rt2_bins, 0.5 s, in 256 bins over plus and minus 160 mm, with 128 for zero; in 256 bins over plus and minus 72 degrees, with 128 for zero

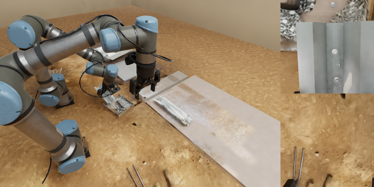R 371 -409 429, 0 0 -100, 98 19 0, 87. L 297 83 93, -15 41 -90, -94 -35 0, 78. Camera 93 -893 909, 35 68 -65, 89 -46 1

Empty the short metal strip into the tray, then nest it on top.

0 128 128 128 128 128 128 0 130 122 133 139 133 128 143
